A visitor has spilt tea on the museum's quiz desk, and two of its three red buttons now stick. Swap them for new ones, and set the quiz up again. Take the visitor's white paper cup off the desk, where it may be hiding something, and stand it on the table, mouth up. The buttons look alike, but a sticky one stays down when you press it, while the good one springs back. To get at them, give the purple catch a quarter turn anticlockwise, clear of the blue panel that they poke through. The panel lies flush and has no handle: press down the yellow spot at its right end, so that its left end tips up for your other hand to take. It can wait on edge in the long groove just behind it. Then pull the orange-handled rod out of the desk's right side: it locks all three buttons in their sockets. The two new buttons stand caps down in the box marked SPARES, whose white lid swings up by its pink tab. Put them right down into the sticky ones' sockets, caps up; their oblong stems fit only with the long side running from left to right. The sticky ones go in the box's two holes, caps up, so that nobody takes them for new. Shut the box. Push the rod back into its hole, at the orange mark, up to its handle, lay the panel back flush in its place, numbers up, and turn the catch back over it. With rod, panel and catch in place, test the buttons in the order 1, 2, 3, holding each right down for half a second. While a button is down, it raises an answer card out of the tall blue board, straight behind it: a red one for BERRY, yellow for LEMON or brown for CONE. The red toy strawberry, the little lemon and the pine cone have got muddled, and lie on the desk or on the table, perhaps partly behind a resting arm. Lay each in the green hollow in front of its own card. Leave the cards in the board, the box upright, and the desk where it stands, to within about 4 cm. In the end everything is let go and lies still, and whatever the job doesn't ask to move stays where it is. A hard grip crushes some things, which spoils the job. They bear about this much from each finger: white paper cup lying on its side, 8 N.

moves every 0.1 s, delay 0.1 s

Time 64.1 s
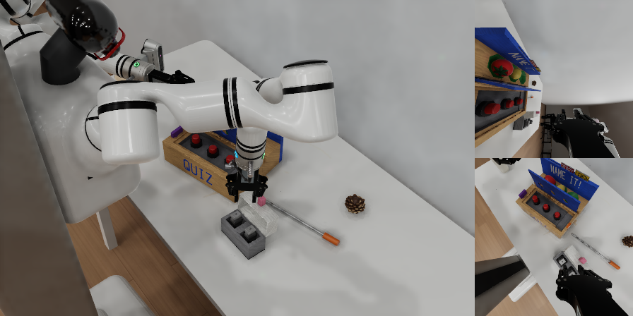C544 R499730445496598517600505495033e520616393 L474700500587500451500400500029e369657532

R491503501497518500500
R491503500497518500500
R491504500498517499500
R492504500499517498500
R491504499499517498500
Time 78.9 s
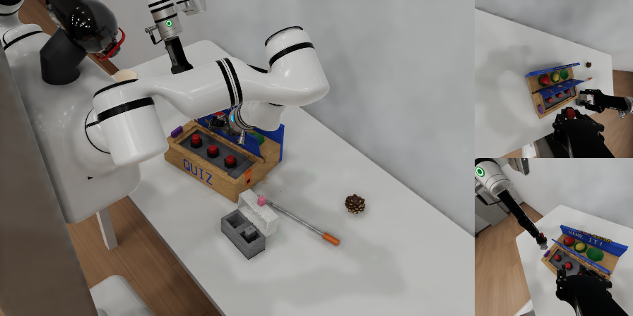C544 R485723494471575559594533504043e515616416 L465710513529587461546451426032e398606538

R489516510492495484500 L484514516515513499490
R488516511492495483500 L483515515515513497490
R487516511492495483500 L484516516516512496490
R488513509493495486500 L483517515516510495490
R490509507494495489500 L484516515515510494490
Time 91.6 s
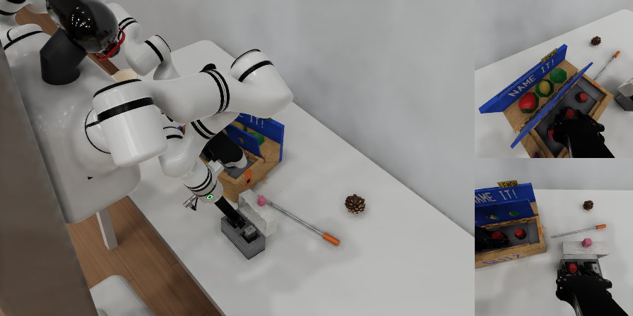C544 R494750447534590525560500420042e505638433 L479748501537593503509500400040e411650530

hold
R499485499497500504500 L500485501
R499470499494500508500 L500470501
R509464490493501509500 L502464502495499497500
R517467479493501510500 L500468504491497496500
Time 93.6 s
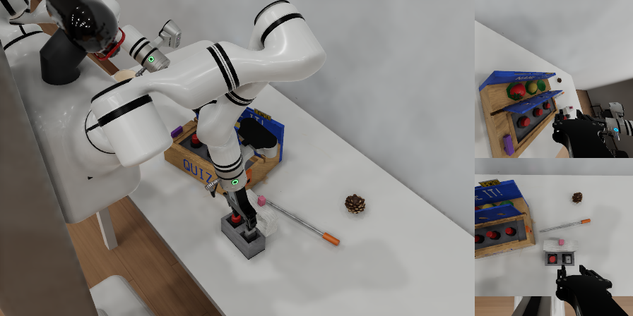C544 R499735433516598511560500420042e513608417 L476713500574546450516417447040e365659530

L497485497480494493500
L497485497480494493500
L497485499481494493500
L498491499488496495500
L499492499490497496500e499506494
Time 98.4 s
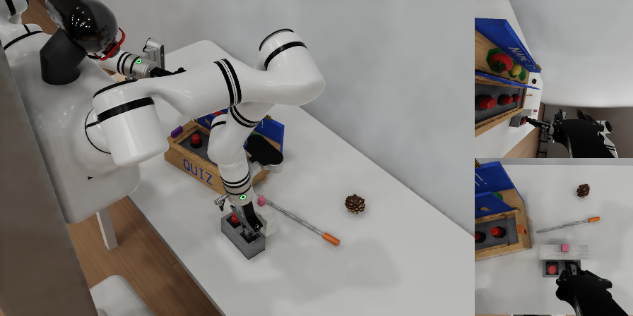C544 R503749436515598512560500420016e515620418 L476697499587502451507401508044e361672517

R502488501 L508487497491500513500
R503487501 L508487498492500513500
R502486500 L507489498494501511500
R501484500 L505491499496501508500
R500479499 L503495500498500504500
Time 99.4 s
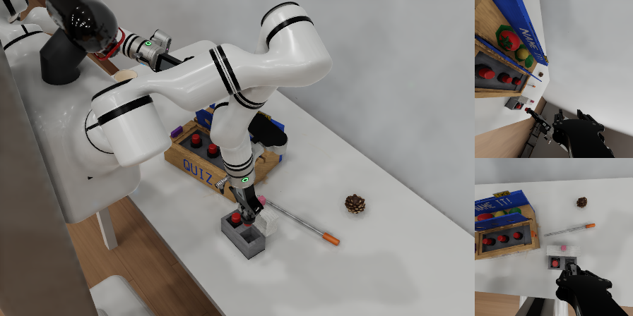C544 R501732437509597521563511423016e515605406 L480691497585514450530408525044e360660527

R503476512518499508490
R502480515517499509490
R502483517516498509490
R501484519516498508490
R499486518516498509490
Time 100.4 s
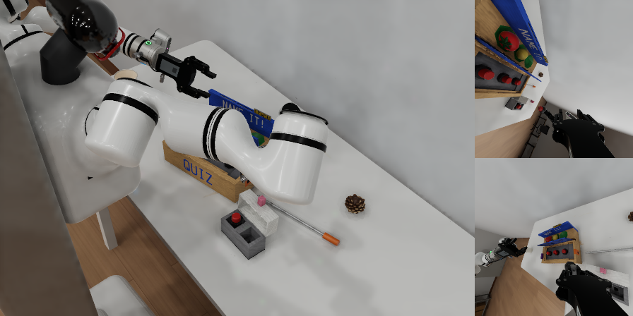C544 R499712460477565573559569458016e514618365 L480690497585514450530408525044e360660527

R493486523517497511490e502533502
R493485524517497511490e503533508
R494482527517496510490
R493482527518496510490
R493483527518496510490
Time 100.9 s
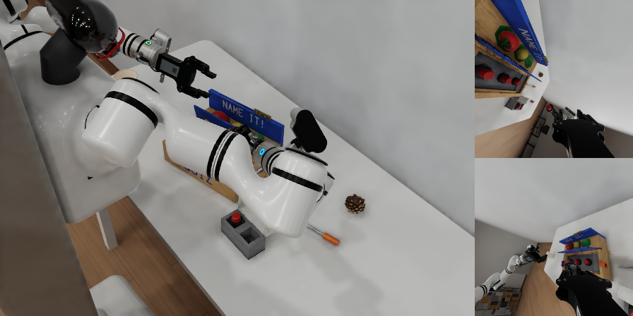C544 R496703472463536586549586485016e515635366 L480690497585514450530408525044e360660527

R493484525516496510490
R494489517511497506490
R495490515510498505490
R497490514510498505490
R497490514509498505490
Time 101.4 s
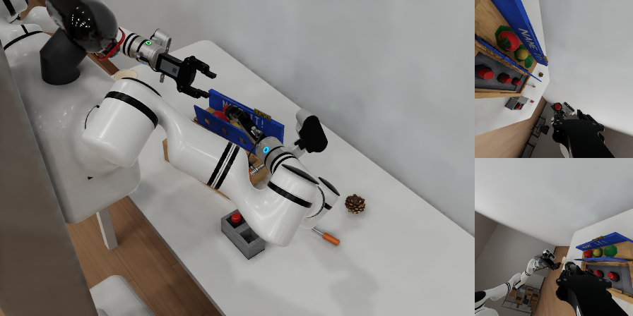C544 R494697481456511589538592507016e514650374 L480690497585514450530408525044e360660527

R496491512507498503490
R497494508505499502490
R498495506504499502490
R499495506505499502490
R499493508505499502490
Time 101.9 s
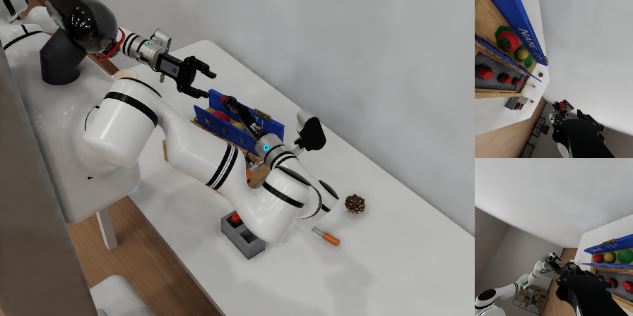C544 R493695486453500588533593517016e512657381 L480690497585514450530408525044e360660527

R498494508505499503490
R498493507505499503490
R499496505503499502490
R499497502
R500498501
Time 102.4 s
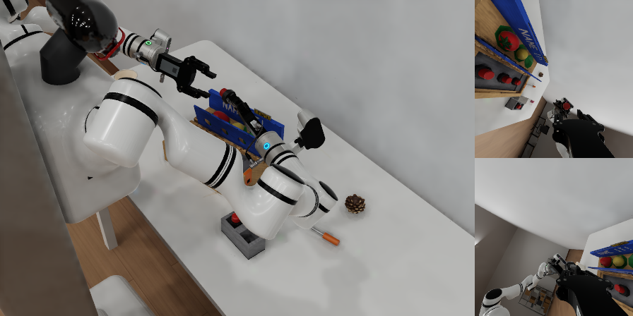C544 R493693488452493588529593523016e510661386 L480690497585514450530408525044e360660527

hold
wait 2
L509502495
L516503491
L514502491
L511501493
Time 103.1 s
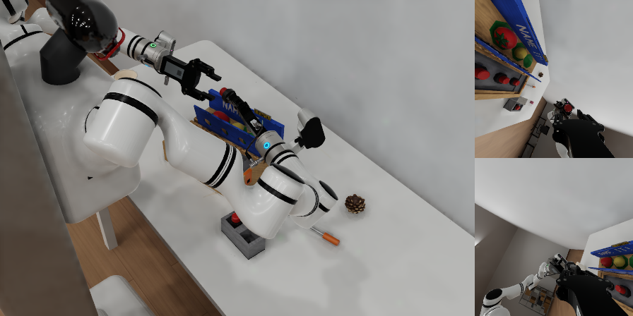C544 R493693488452493587529593523016e510661386 L483691495585514450530408525044e362661527

L511503494
L511502493
L507501495
L505501496
L506501496
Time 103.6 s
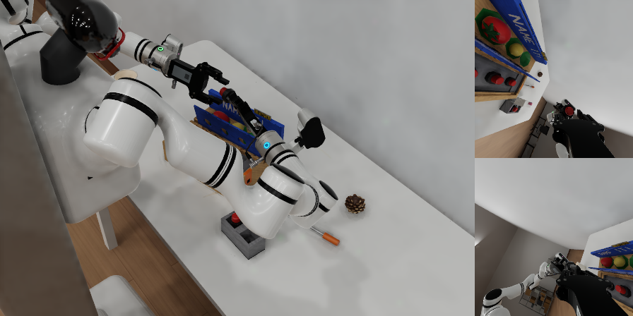C544 R493692488452493587529593523016e510661386 L488692493585514450530408525044e366663528

L507501496e507499503
L507502496
L507501497
L505501499
L502500499
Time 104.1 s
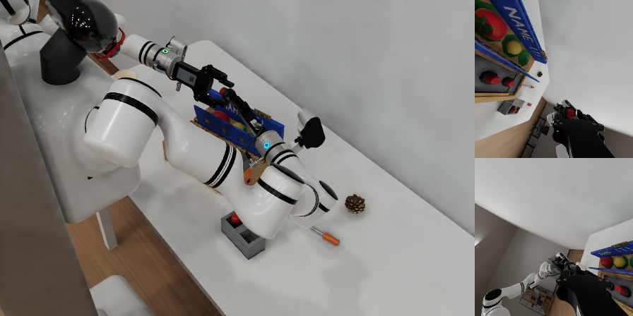C544 R493692488452493587529593523016e510661386 L490692491585514450530408525044e368663528

hold
hold
hold
L500500499500500501460
L500500499500500501460
L500500500501500500468
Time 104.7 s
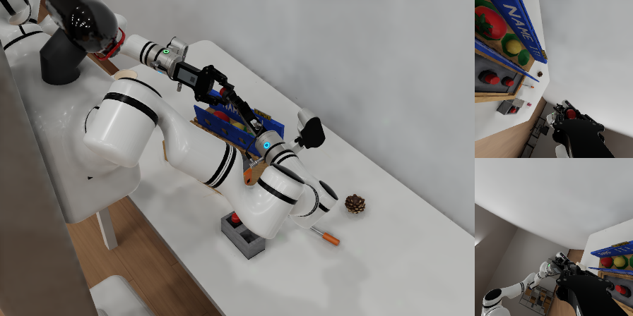C544 R493692488452493587529593524016e510661386 L491692491585515450530408525032e369663528

L500500500500500500469
L500500500500500500469
L499501500500500500469
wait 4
R501500500500500500528
R501500500500500500528
R500500500500500500524
R499500500500500500506
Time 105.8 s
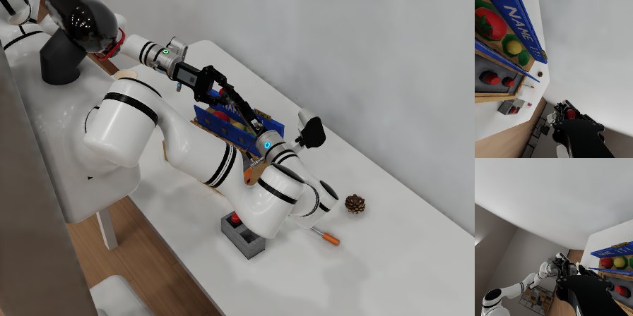C544 R493692489452493588529593524040e511661386 L490693491585515450530408525032e369663528

hold
hold
hold
R506502489
R512503478
R515503474
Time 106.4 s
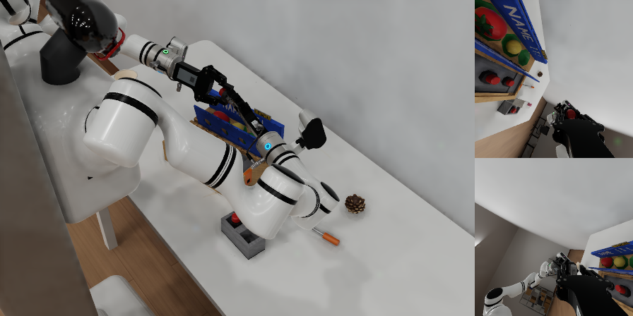C544 R494692486452492587529593524043e511660385 L491693491585515450530408525032e369663529

R513503475
R506507487497499495500 L497504502506503501490
R500512498495498490500 L494508505511506502490
R497514504493496486500 L490511510516508503490
R497516505492496484500 L488513512518509503490
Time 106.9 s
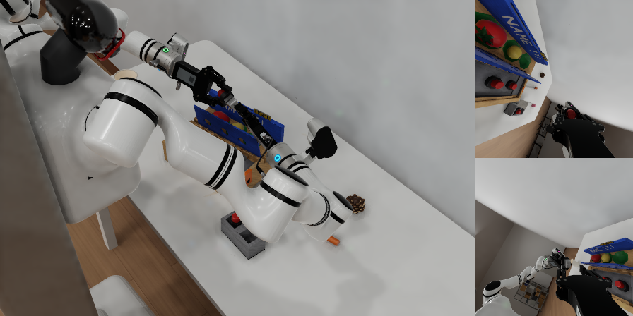C544 R497696480450501587537591520043e512657382 L489695492582521447533407515032e370659531

R497516505492496483500 L488514512519509503490
R497516505491496483500 L488514512520509503490
R498516505491496483500e512470504 L487513512520509504490
R498516505492495482500 L488512512520509503490
R498514506492496483500 L489512514520509503490
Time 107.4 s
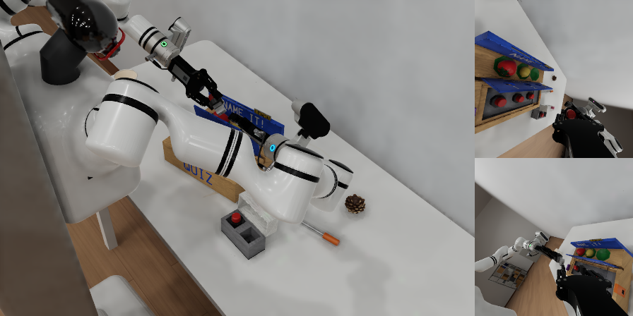C544 R495706482449529581560579510043e517645383 L483702496572543445539410480032e373647538

R497514506492496483500 L489512513519509503490e510468510
R497515505492495483500 L489511513519509503490
R498515506492495483500 L490509514520509503490
R498515507492496483500 L491510515520509502490
R497515507492496483500 L490510514520510502490
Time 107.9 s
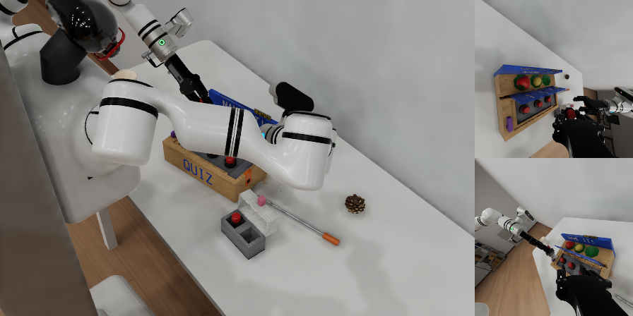C544 R494714484455554571580559505043e520633388 L476710502560564452538424447032e378633542

R497514507493495483500 L490511514519509503490
R496513508493495482500 L491509513519510502490
R496513508492495482500 L492509514520510502490
R495512509493494483500 L491509514520509502490
R494512510493494483500 L493507513520510501490
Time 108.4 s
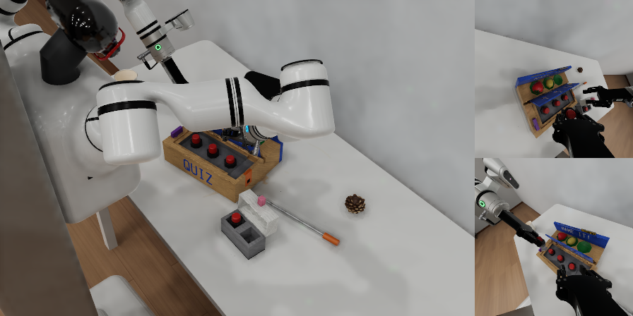C544 R493724486471576559594534503043e519621403 L469718508549581467532448421032e385620542

R492513510493494483500 L495506513519511501490
R491512511493493483500 L496505512519511501490
R491512510493494485500 L497505511518511501490
R491506508496495491500 L500501505513510500490e505502500
R492504506497496494500 L497504504510507501490
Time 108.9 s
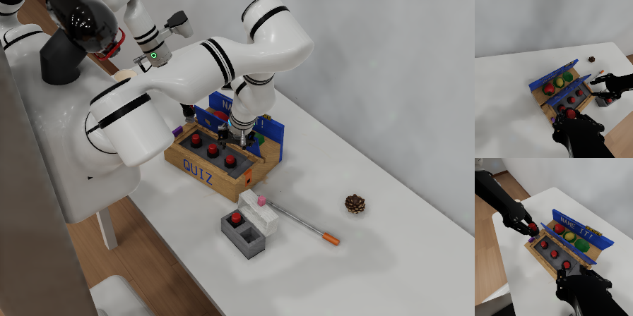C544 R492730490489588547599508507043e508610427 L465722514542590486521476405032e395609539

R497506501497498494500 L492509506510505502490
R496505503498498495500 L492508506510505502490
R497504502498498496500 L496505503508505501490e495519505
R498503501498499497500 L497504502504503501490e491520505
R499501501 L492507503504501502490
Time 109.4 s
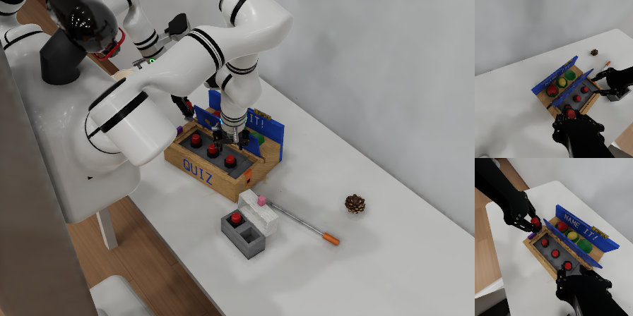C544 R491733490495590542600501510043e501608435 L464724516540592497512491401032e395614541

L492507505506502502490
L497504502507504501490
L498503502505503501490e495518502
Le493515502
L495504500
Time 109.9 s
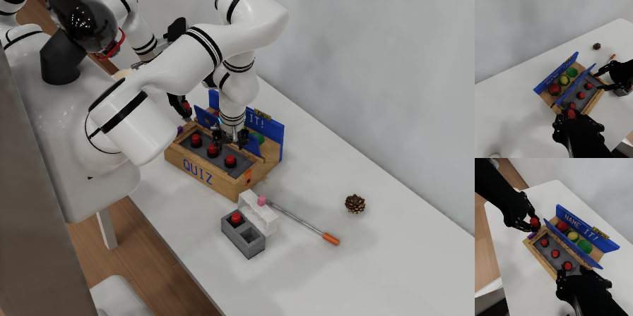C544 R491733491496591542600500510043e499608437 L462726517538593503508500400032e394620541

L497502501
hold
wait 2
R500511503
R500520505
R498518502
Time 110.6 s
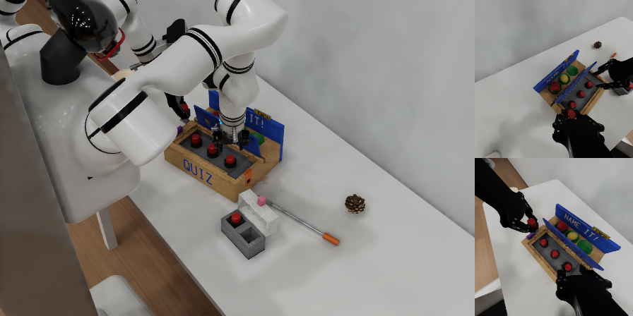C544 R491735492497591542600499510043e499610437 L461727517537593503509500400032e393622542

R497515501
R499515502
R499512501
R499510499
R499509500
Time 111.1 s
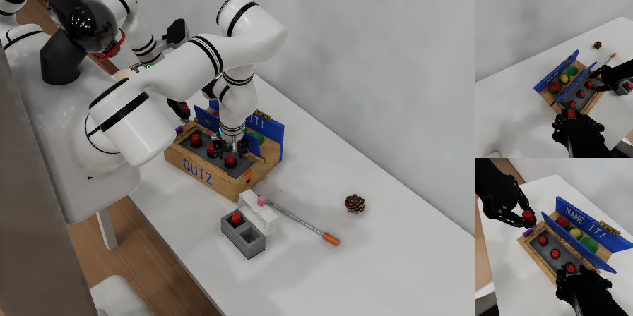C544 R491742492496591542600499510043e500617439 L461727517537593504509500400032e393622542

R500509500
R499506500
R499506500
R499507500
R500508500
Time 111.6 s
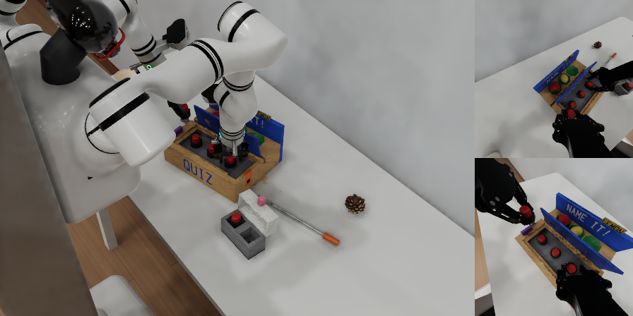C544 R491745492497591542600499510043e500620439 L461727517537593504509500400032e393622542

R500507500
R499504500
hold
hold
hold
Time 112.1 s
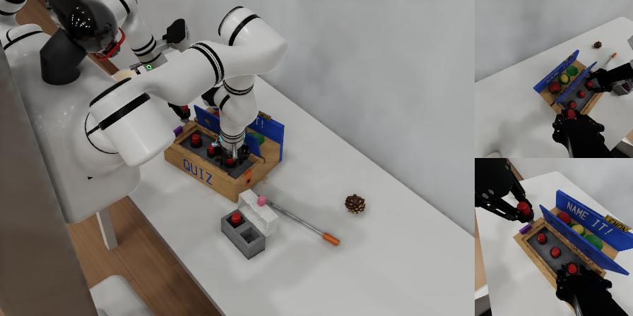C544 R491747492497591542600499510043e500622439 L461727517537593504509500400032e393622542

hold
R499501500500499501460
R500500500500500500460
R501499500500500500469
R501499500500500500469
R500500500500500500469
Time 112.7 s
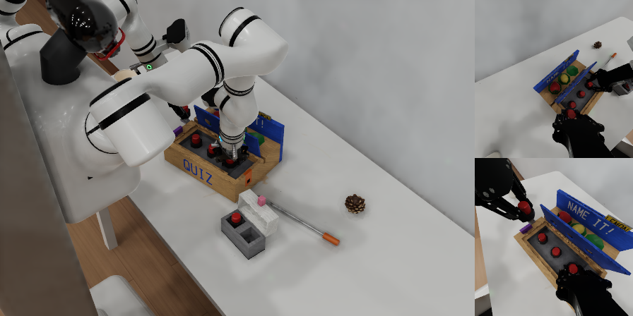C544 R490748492496591542599500510032e500622439 L461727517537593504509500400032e393622542

R501498502
R502496503
R503492503
R504489503 Le494508501
R503487503 Le494509501
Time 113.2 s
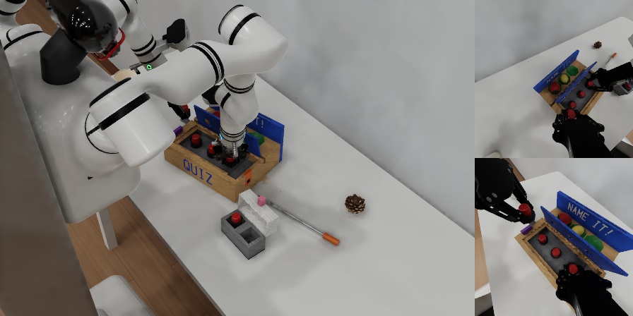C544 R490746493495591541599500510032e500621439 L461726518537593504508501400032e393622542

R503486503 L497503498
R502485502
R502483501 L501499499
R501478499
R500474499
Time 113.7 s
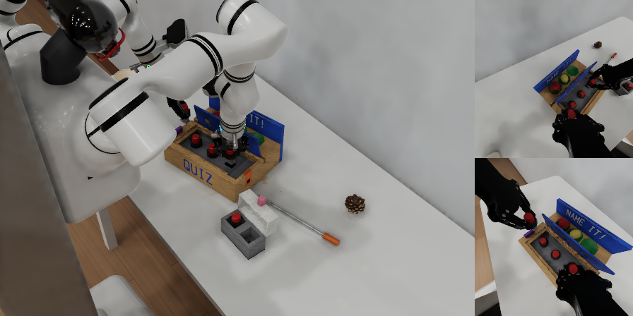C544 R490739493496591542599500510032e499614439 L461727517537593504509500400032e392624542

R500471500499506500490
R501471500497511501490
R502474492496514502490
R503477482495516504490 Le496505501
R504486472495515505490 Le496505501
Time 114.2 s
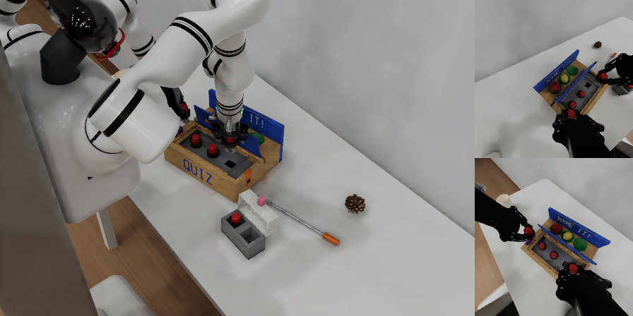C544 R491727489500593537600503493032e493601439 L461727517537593504509501400032e392625542

R505492468495515505490
R504497474496511503490
R504497476496511503490 L512499491
R506497470496513503490 L523499482
R505498474496511503490 L523498481
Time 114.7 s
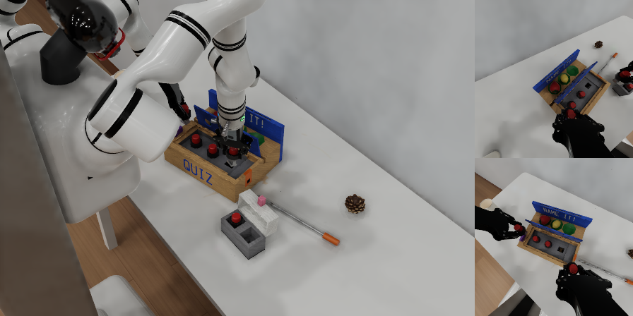C544 R493725474501596529595508470032e492594435 L463727516537593504510501400032e394627541

R504499478497510502490 L522499479
R505499476496511501490 L526499478
R506500472495512501490 L532498473
R504499484498507501490 L520499482e519512491
R504500484498507500490 L519500482e518512490
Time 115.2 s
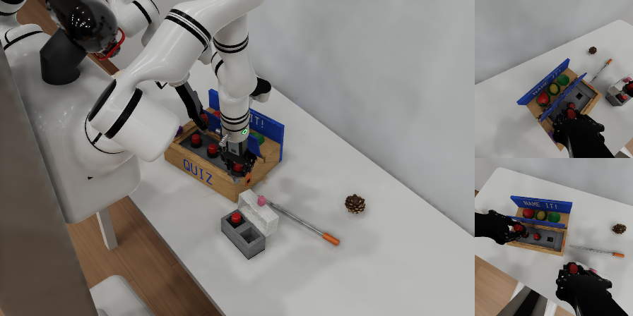C544 R495725462502598522587508452032e492591432 L475726506537593504509500400032e409630537

R506501478497510500490 L522501480
R506501472496512500490 L529499473
R505500483497508500490 L520499480
R506501479497510499490 L517504483
R507502472496513499490 L520508482
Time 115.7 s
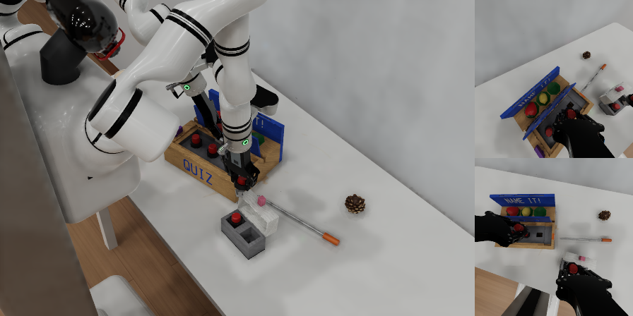C544 R498725451506599516578505438032e493590431 L485727497537593504509500400032e419634530

R506502473496512499490 L517507482
R507506475497512498490 L509514488
R509510470497514497490 L505522496
R505508476498510498490e520510488 L501517497
R502517488501505497490e532525483 L500518497
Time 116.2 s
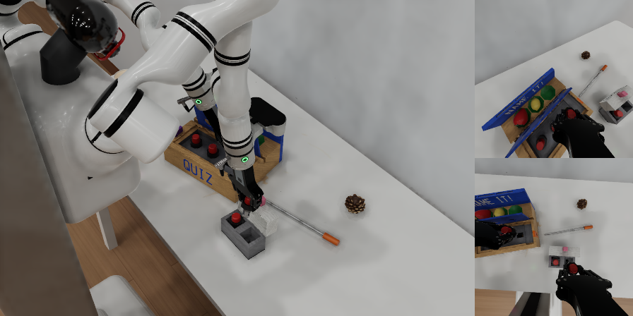C544 R502728438512599508564499423032e497594429 L491733492537593504509501400032e425639524

R503528492504505495490 L501522499
R502530489505504492490 L498517500
R498527491506502491490 L499505498
R496521494508500490490
R496517495509500489490
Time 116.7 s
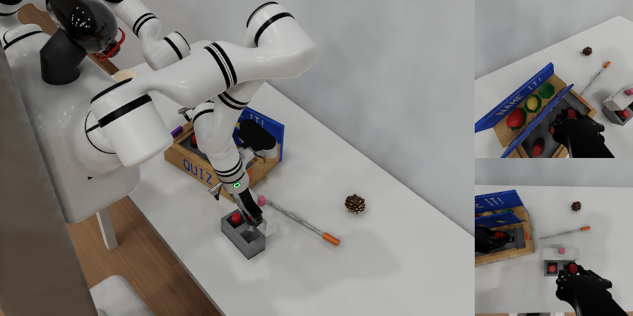C544 R504738437526595518560499420032e511614424 L491740492537593504509501400032e425643523

R493517496506499494490
R492517496
R497513498500500499490
R499510500
R498509499
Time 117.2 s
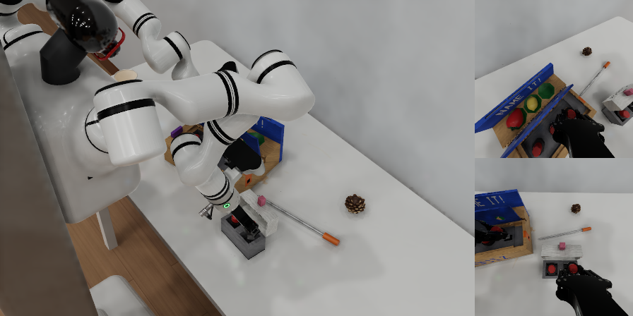C544 R503745436534591525560499420032e512633423 L491739492537593504509500400032e425643523

R499508499e501509495
R499508499e501509495
R500508500
R500506500
R499503500
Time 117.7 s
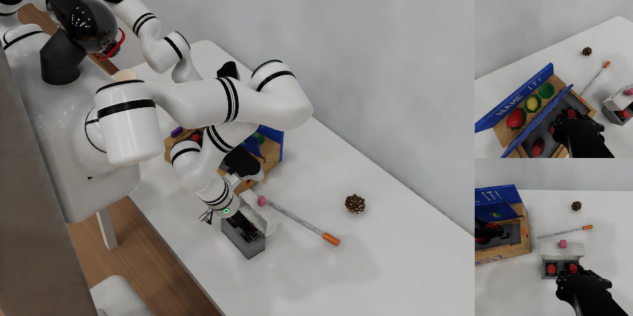C544 R503749436535591525560499420032e512637422 L491740492537593504509500400032e425643523

R498501499
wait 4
L500502500
L500504501
L500506500
L500507500
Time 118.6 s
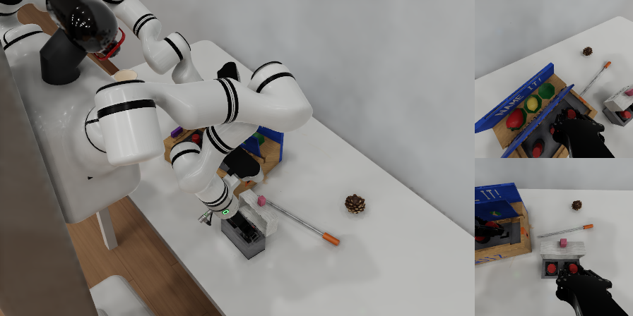C544 R503749436534591525560499420032e512638422 L491740492537593504509500400032e425644523

L500507499
L499506499
L499507499
L500508499
L500505499
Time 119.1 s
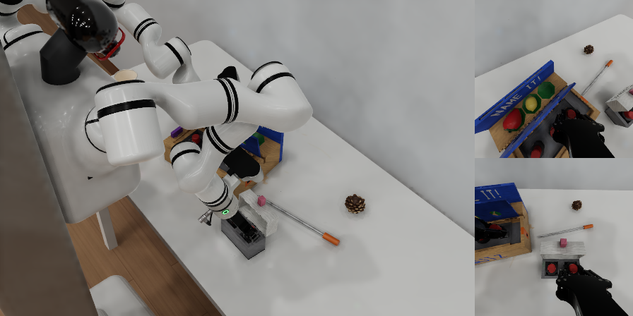C544 R503749436534591525560499420032e512638422 L491743492537593504509500400032e425646522

L500505499
L500507499
L499506499
L499505499
L500506499
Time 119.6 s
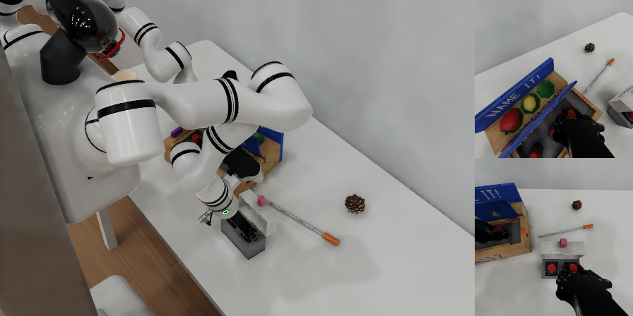C544 R503749436534591525560499420032e512638422 L491746492537593504509500400032e425647521

L500505499e496508499
L499503499e496507500
hold
hold
hold
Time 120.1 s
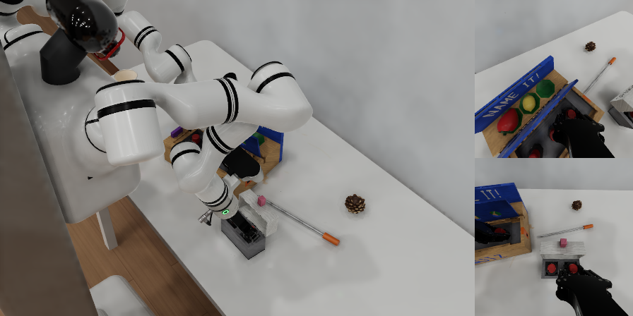C544 R503749436534591525560499420032e512638422 L491748492537593504509501400032e424650521

hold
R500500500500500500514 L500500499499500500514
R500500500500500500510 L500500499499500500509
R500500500500500500509 L500500500500499500507
hold
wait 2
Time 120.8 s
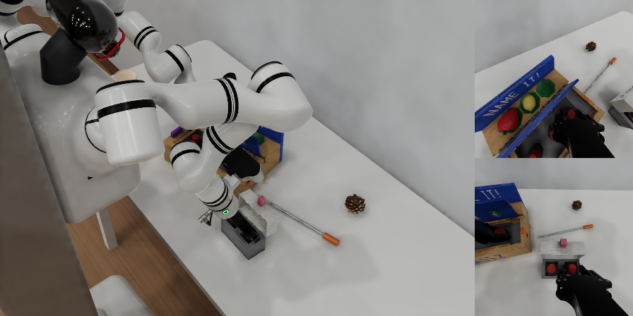C544 R503749436534591525560499420041e512636422 L491748492537593504510500400040e424649521

R500489500497500505500 L500484499
R500478500493500510500 L500470499
R506468505491498508500 L498465506500505501500
R507466509490495505500 L492468512500508503500
R504475513490492498500 L487473515498511506500
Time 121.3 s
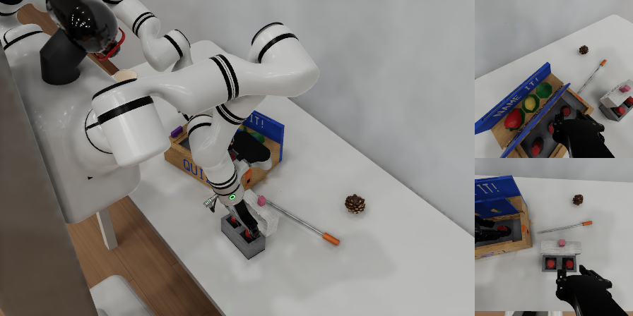C544 R501742434523597513562496422041e510619425 L490738491535594500504499400040e423643524

R504483518490490491500 L484477515498515508500
R499490515488486490500 L482479519496514507500
R498492514488485490500e442491542 L481480520495515506500
R499493514488486490500e442493533 L478483526493514502500
R498493514488486492500 L477484528492513499500
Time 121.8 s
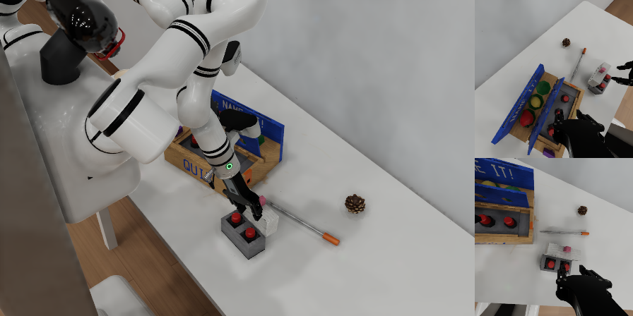C544 R503735439534594498574472439041e488606444 L481726496523596485472491404040e415633532

R499493514488486494500 L476489533492511494500
R500492513488486494500 L478492533492509490500
R500493512490486496500 L478498533494506487500
R501493510490485498500 L480500531494505485500
R503492508491484500500 L481502529495504484500
